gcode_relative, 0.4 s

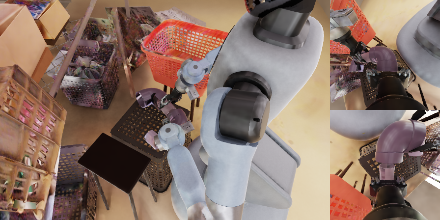R 353 -122 401, 40 13 -91, 40 86 30, 64. L 245 8 414, 26 -51 -82, -74 44 -50, 97. Camera -7 522 1334, 30 -53 -79, -87 -49 0

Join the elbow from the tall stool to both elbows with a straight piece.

T1 G91 G1 X-0.2 Y0.3 Z0.0 A0.0 B0.0 C0.0 S23.1
T2 G91 G1 X3.2 Y-1.8 Z-5.1 A1.4 B-0.4 C-0.4 S56.1
